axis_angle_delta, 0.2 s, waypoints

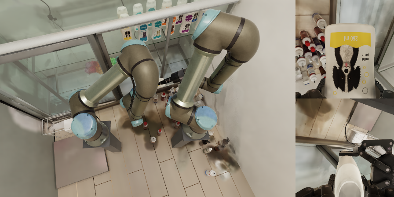R 371 -130 632, 7 79 -61, -55 54 63, 40. L 381 -80 584, 55 -40 -73, 83 30 46, 71. Camera -210 6 1642, 41 -3 -91, -7 -100 0

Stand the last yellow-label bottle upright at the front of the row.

right position: 0.0 0.0 0.0; gripper: 0.7
left position: 0.0 0.1 0.0; rotation: 0.55 0.09 -0.83 0.2; gripper: 3.1
